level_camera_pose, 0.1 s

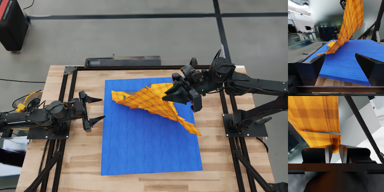R 66 589 285, -95 4 -30, 22 -57 -79, 12. L -205 847 352, 96 10 25, 24 8 -97, 80. Camera 1019, -1 90 44, 100 1 0
R516647321405504470522443421012 L449712338596510525524508403080

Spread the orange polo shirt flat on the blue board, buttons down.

R516649320404504471521443421000 L449712338596510525524509403080
